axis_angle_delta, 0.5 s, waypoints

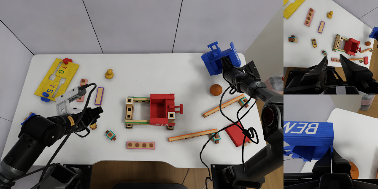R 460 -362 94, 67 -9 -74, -68 -48 -55, 3. L 194 208 242, 40 -23 -89, 32 -87 37, 38. Camera 12 8 854, 40 3 -92, 0 -100 -4

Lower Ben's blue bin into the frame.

right position: -1.0 12.1 1.8; rotation: 0.97 0.24 -0.04 33.7; gripper: 0.0
left position: 0.0 0.0 0.0; gripper: 3.8
